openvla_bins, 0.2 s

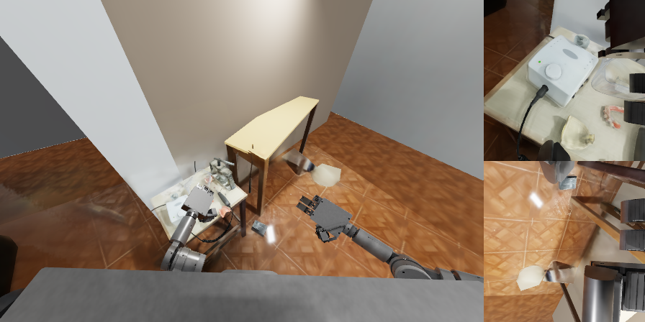R 312 240 674, 16 42 89, 31 84 -45, 64, tips -59 -56 143, -76 -129 142, -53 -149 141, -5 -90 64. L -196 220 728, -31 70 64, -21 -71 67, 75, tips -58 70 137, -72 151 129, -53 183 130, -11 105 32. Base. Camera 807, -3 -73 -69

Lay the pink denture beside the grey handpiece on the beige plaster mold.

127 137 124 127 127 110 138 128 128 128 128 128 128 128 128 128 128 128 128 128 128 128 128 128 128 151 128 128 128 128 128 128 128 128 128 128 128 128 128 128 128
